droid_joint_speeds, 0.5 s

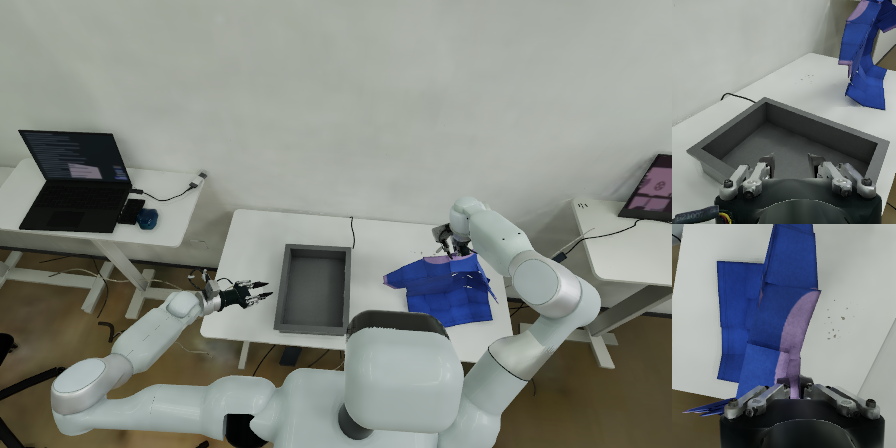R joints 80 65 -135 88 44 -6 -53, 554 -337 344, 17 -19 -97, 95 28 12, 11. L joints 28 4 38 -103 -65 -10 35, 423 291 230, 49 -71 -50, -82 -57 0, 38. Camera -105 45 1452, 56 2 -83, 8 -100 2

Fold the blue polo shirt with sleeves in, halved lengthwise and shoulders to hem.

[-0.36, 0.01, 0.09, -0.38, -0.12, 0.19, 0.12, 1.00, 0.00, 0.00, 0.00, 0.00, 0.00, 0.00, 0.00, 0.59]
